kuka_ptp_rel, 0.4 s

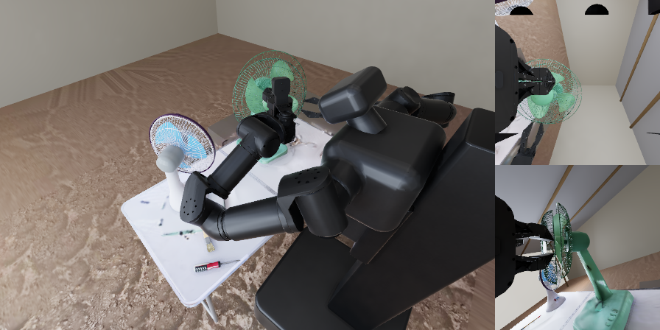R joints 62 -54 -39 -102 -168 50 22, 371 -384 330, 83 53 17, -11 46 -88, 36. L joints -61 32 -55 -143 91 35 67, 397 -113 503, 78 -61 -14, -62 -78 0, 0. Camera -74 558 945, 46 -53 -71, -76 -65 0

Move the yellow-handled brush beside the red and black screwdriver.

R: PTP_REL {A1 0.45, A2 0.21, A3 -0.35, A4 -0.54, A5 -0.02, A6 -0.19, A7 -0.03}
R: GRIP(0.0)
L: PTP_REL {A1 0.34, A2 1.61, A3 0.70, A4 -1.81, A5 1.36, A6 0.02, A7 1.49}
